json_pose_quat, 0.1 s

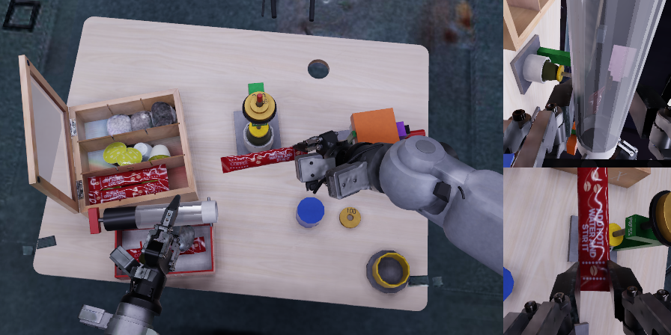R 497 -60 180, 31 50 -81, 81 30 50, 26. L 381 144 179, 97 -20 -13, 15 11 98, 40. Camera 169 -5 1165, 29 3 -96, 9 -100 0
{"right": {"position": [0.497, -0.060, 0.180], "rotation": [0.000, 0.502, 0.806, 0.312], "gripper": 0.026}, "left": {"position": [0.381, 0.144, 0.179], "rotation": [0.537, 0.549, 0.514, 0.382], "gripper": 0.040}}

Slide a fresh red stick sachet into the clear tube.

{"right": {"position": [0.499, -0.074, 0.184], "rotation": [0.013, 0.498, 0.807, 0.316], "gripper": 0.000}, "left": {"position": [0.405, 0.136, 0.172], "rotation": [0.532, 0.528, 0.527, 0.400], "gripper": 0.000}}
